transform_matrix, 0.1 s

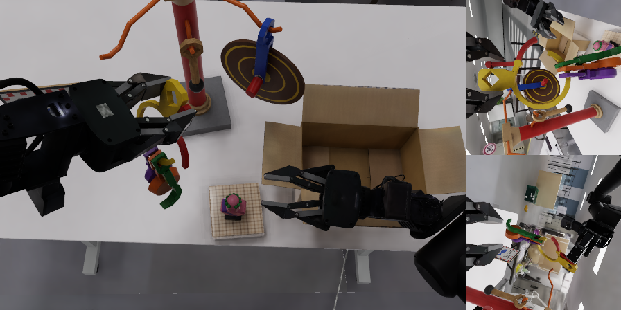R 363 -5 228, 4 100 1, 96 -4 28, 33. L 407 130 388, 61 -64 -47, 75 65 9, 45. Camera 137 33 861, 40 4 -91, 9 -100 0
right matrix: -0.284 0.958 0.043 0.363 0.007 -0.043 0.999 -0.005 0.959 0.284 0.005 0.228; gripper: 0.033
left matrix: -0.249 0.753 0.609 0.407 0.404 0.653 -0.641 0.130 -0.880 0.087 -0.467 0.388; gripper: 0.045

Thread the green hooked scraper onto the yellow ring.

right matrix: -0.284 0.958 0.042 0.363 0.008 -0.042 0.999 -0.005 0.959 0.284 0.004 0.228
left matrix: -0.230 0.714 0.661 0.406 0.329 0.696 -0.638 0.156 -0.916 0.071 -0.395 0.383; gripper: 0.000
